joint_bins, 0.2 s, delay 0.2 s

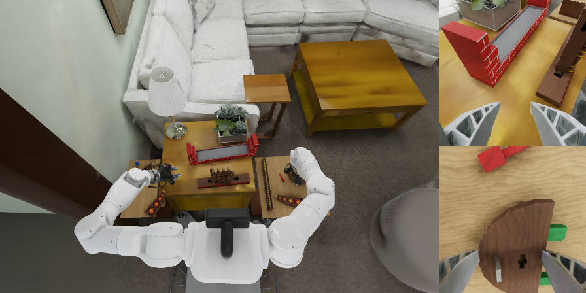R joints -25 -47 -14 -45 3 12 55, 441 -474 31, -2 -22 -97, 99 -12 1, 68. L joints 71 -14 -39 -89 -49 4 -34, 439 265 152, 45 -58 -68, -79 -61 0, 34. Camera -98 8 1389, 50 1 -87, 0 -100 -1

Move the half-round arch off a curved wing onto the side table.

128 128 128 127 128 128 128 62 128 128 128 128 128 128 128 82
